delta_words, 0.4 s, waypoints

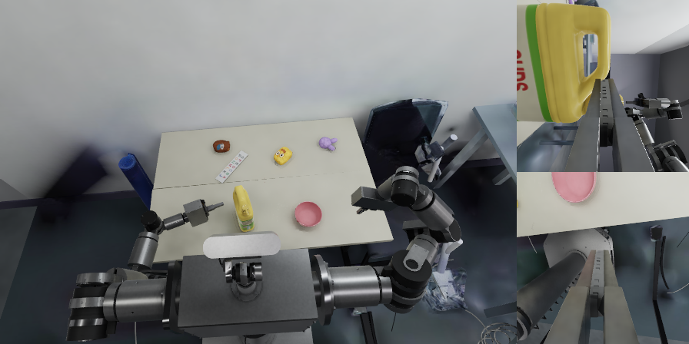R 367 1072 494, -23 97 4, 97 23 -6, 0. L -189 1213 599, 92 1 38, 0 -100 1, 0. Camera 1417, -2 85 53, 100 2 0

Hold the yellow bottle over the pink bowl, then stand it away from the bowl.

R right 0 L right 92 away 38 tipaway 0 open 30
